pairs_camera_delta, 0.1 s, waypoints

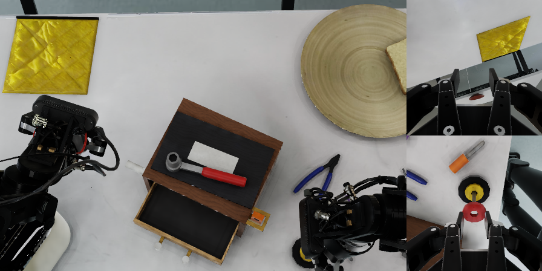R 192 197 1091, -25 32 91, 0 94 -33, 33. L -221 -29 1044, -1 -36 93, -94 -31 -13, 45. Camera 1175, 0 -33 -94

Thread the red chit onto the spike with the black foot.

R: position x=+0 y=+2 z=+6 rotation rx=+0.2 ry=+0.3 rz=+0.7 grip=-33 | L: position x=+0 y=+0 z=+0 rotation rx=+0.1 ry=+0.1 rz=+0.2 grip=+1
